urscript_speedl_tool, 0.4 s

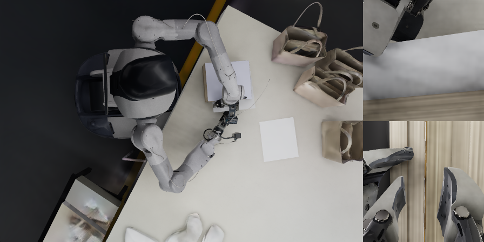R 342 1920 52, 57 0 82, 0 100 0, 30. L 309 1915 80, 0 96 -26, -100 0 1, 126. Camera 2016, 3 100 0, 100 -3 0

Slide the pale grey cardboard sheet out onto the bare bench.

speedl(in_tool([-0.009, 0.001, 0.015, 0.00, 0.00, 0.00]), a=5) # right
rq_move(195) # right
speedl(in_tool([-0.002, 0.000, 0.003, 0.00, 0.00, -0.03]), a=5) # left
rq_move(0) # left
